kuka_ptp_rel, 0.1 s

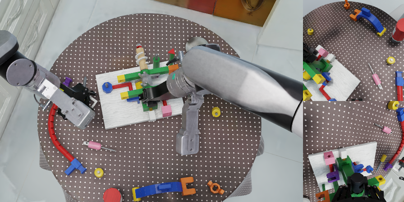R joints 98 25 -116 -83 -21 -37 30, 448 13 127, 5 41 -91, -25 89 39, 24. L joints -85 52 103 -85 -19 -11 -61, 418 169 106, -7 -46 -88, -82 53 -22, 7. Camera 123 -6 1075, 32 2 -95, 6 -100 0

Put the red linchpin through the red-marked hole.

R: GRIP(0.0)
L: PTP_REL {A1 2.73, A2 -2.13, A3 -1.95, A4 6.83, A5 -7.29, A6 -3.12, A7 -0.24}
L: GRIP(0.0)
